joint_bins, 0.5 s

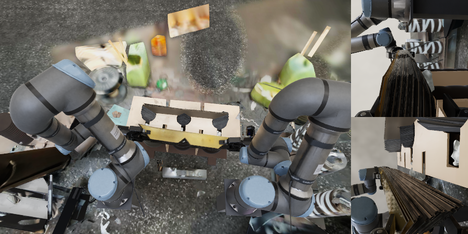R joints -98 -125 -157 -9 165 -21, 247 -208 43, 5 97 -24, -3 -24 -97, 66. L joints -41 -117 -141 -96 51 265, 276 160 54, -4 -100 -8, -2 8 -100, 79. Camera -122 1 1061, 45 3 -89, 5 -100 -1

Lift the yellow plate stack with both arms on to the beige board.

133 114 131 161 129 150 74 127 125 134 126 127 128 115
